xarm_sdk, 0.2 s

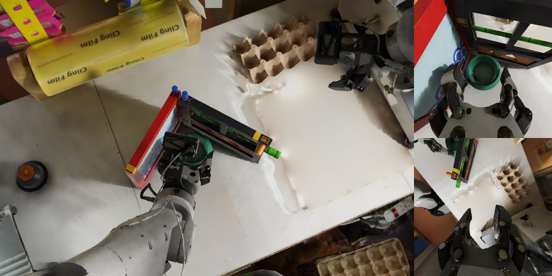R 452 -366 286, 27 39 -88, 84 -54 1, 49. L 472 -75 83, 70 -48 -53, -57 -82 -2, 78. Camera 200 2 1063, 28 -12 -95, -39 -92 0
right.set_servo_cartesian([451.9, -366.2, 285.8, 179.1, -28.4, 57.8])
right.set_gripper_position(346)
left.set_servo_cartesian([472.4, -74.6, 83.3, -177.8, -58.1, -36.6])
left.set_gripper_position(553)

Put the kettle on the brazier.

right.set_servo_cartesian([452.1, -366.0, 286.1, 179.1, -28.4, 57.8])
right.set_gripper_position(352)
left.set_servo_cartesian([472.3, -74.9, 85.3, -177.7, -58.3, -36.8])
left.set_gripper_position(562)
